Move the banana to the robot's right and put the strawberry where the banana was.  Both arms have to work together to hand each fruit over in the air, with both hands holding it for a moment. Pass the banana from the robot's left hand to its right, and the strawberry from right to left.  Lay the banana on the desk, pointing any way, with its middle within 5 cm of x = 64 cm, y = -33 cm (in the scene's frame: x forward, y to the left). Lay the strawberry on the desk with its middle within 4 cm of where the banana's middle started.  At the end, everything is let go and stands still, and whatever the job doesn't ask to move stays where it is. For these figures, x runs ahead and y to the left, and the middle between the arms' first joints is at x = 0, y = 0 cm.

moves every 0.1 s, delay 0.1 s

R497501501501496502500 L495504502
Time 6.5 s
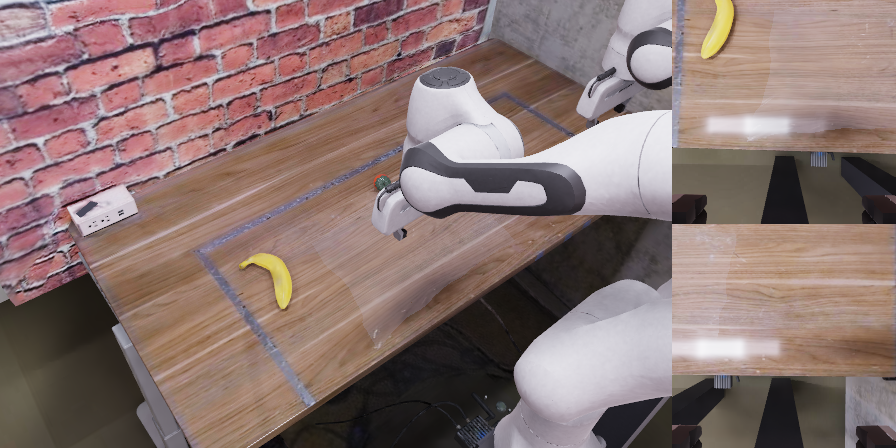C547 R647688500500600501581499559079e714602406 L543688426500600500580500560078e613601333

R494502503502492503500 L490507503500502500500
R487504505503486506500 L479516507500503500500
R482508507503483508500 L468526510499504499500
R481510506502483508500 L465530510498504499500
R479514506500484508500 L459534511497504499500
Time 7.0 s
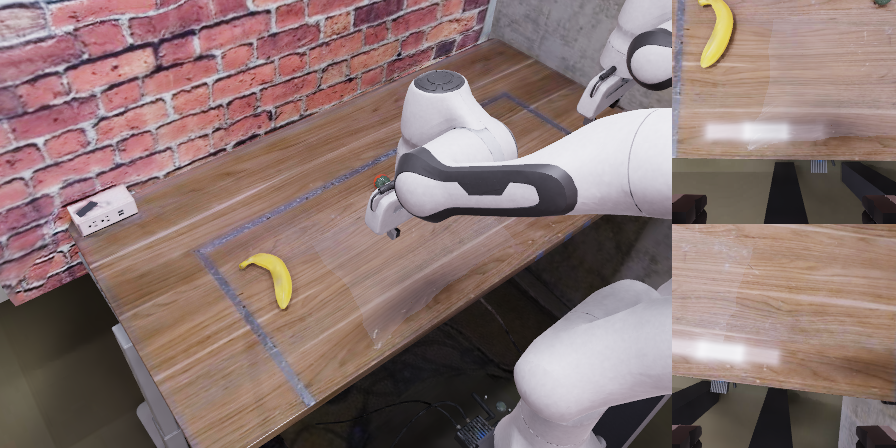C547 R644687503495600506572500569079e715602407 L540690427499600503581499559078e610600336

R477516507500485507500 L456535513496505499500
R474517508500484507500 L453535514496505499500
R478517507499487506500 L460530511496504500500
R478516508499487506500 L459531511496504500500
R477515509500487506500 L459531512497505500500
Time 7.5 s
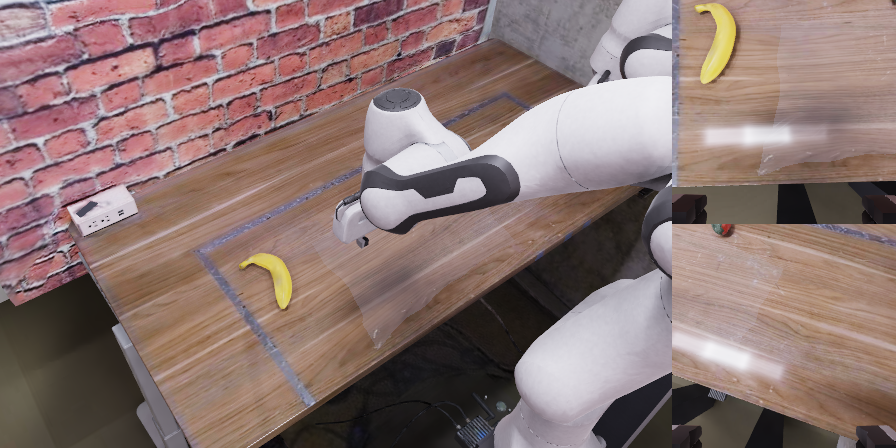C547 R637689505486599507557502582079e715600413 L527700432500600502583499556078e598596350

R475514511500486507500 L456533512497505500500
R478513509500488505500 L462529510497504500500
R477513510500488505500 L461531510497504500500
R475513512500487506500 L459532512498504500500
R473513513500485507500 L456534513498505500500
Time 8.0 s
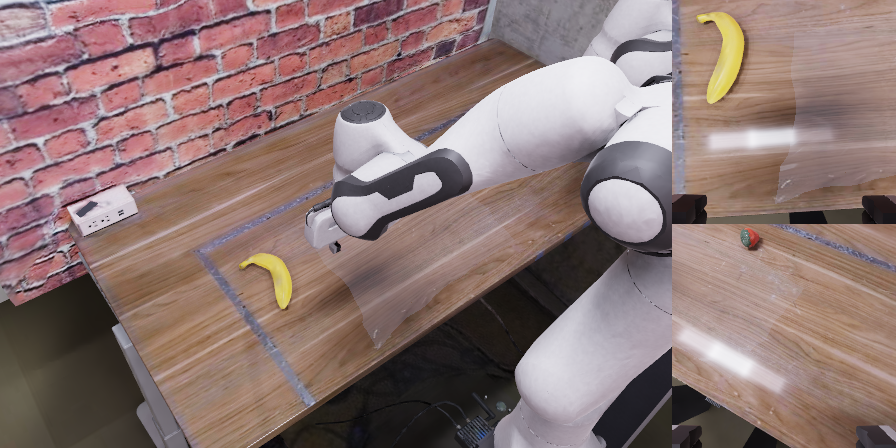C547 R630692507478597507543503590079e713598420 L516709435500600501585500552078e587596363

R477512512500488505500 L462530511498504499500
R477513513500488505500 L462532512499503499500
R475513513501487505500 L461533514499503499500
R473514514501485506500 L459535515500503498500
R477513512501488504500 L464531513500503498500
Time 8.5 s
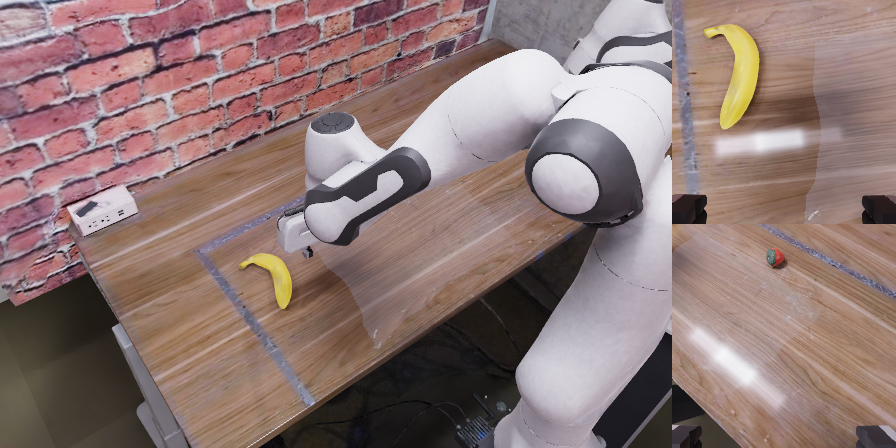C547 R623694510469595505526504596079e710597428 L503717439498600500588502548078e576599375

R477514513501488504500 L463532513500503498500
R477513513502488504500 L464532513500503498500
R478512513502488504500 L465530513501503498500
R480512512502490504500 L468528512
R483511511501492503500 L473525510
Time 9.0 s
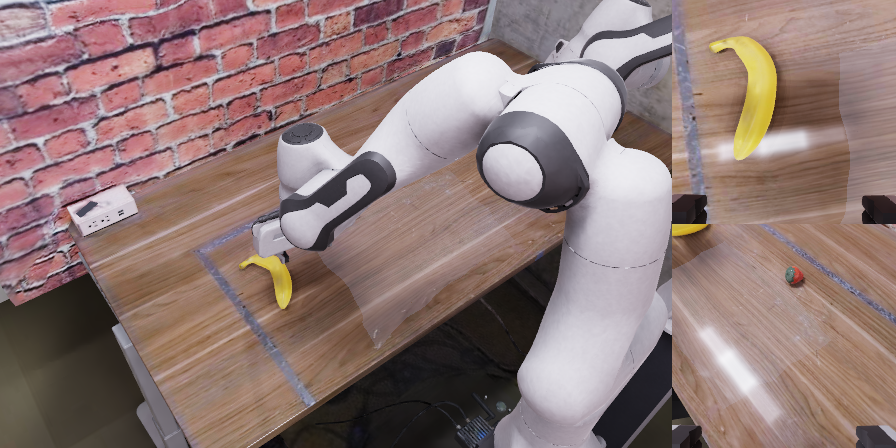C547 R616696513462593502510502599079e705596435 L492726443499600499589501545078e567604385

R485511510501493502500 L478522509
R487510509501494502500 L482518509501501499500
R489509508501496501500 L485516508
R490509507501496501500 L486514507
R491508507501497501500 L487514506502502499500
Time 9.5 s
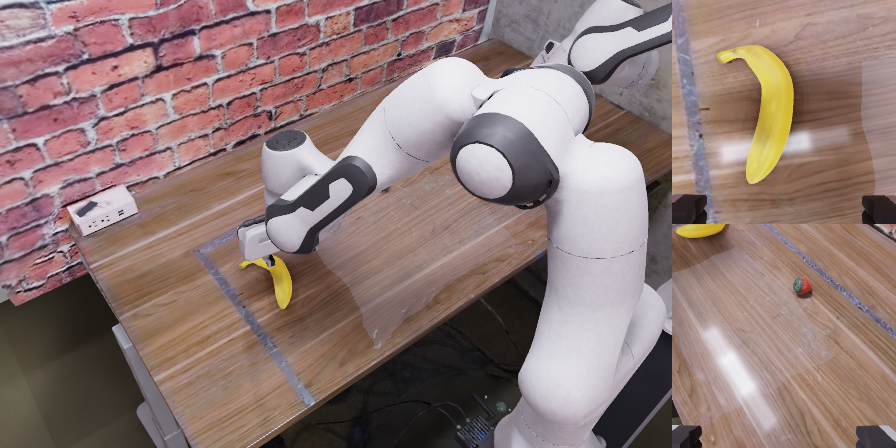C547 R612698515459591500502501600079e702596439 L485731445499600498590502544078e561609390

R491508507501497501500 L488514506
R491509507501497501500 L488514506
R492509507 L490513506
R493508506 L492511505
R494508506 L495510505
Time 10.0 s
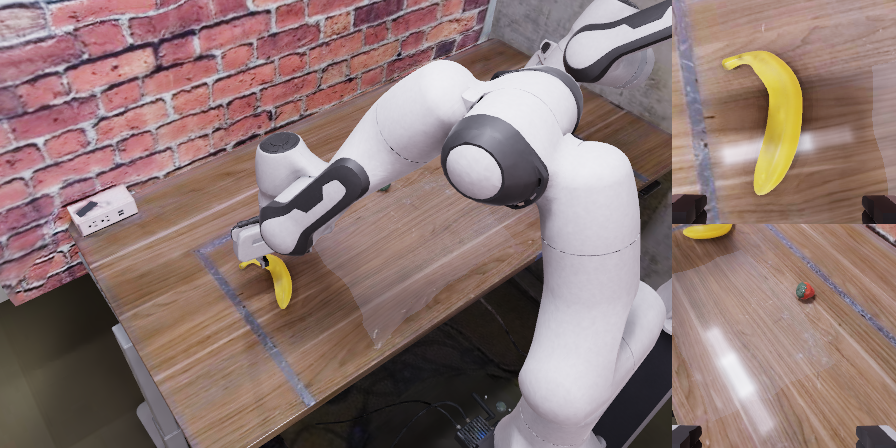C547 R611698515458591499498500600079e700596440 L482733446499600498590502543078e559611391

R495507505 L496509504
R496507505 L497508504
R496507505 L497508504
R496507505 L497508504
R496507505 L497508504
R496507505 L497508503
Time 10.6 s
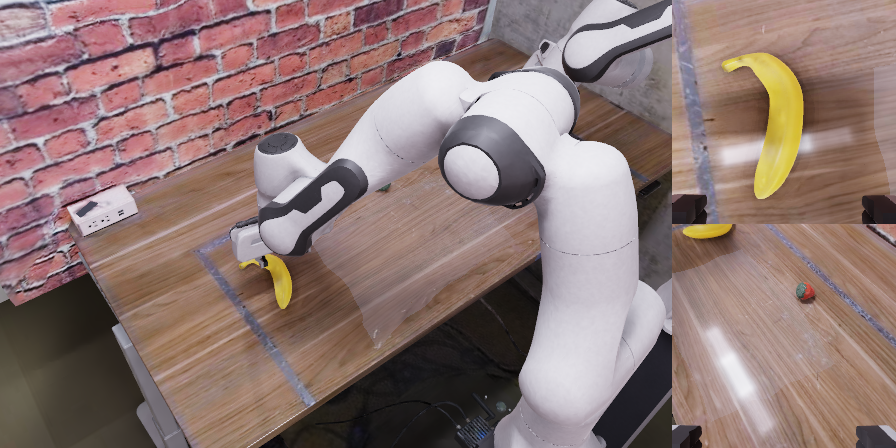C547 R610698515458591499497500600079e699596440 L482733446499600499590501543078e559611392

R496507504 L497506502
R497505503 L498503501
R498503502
hold
hold
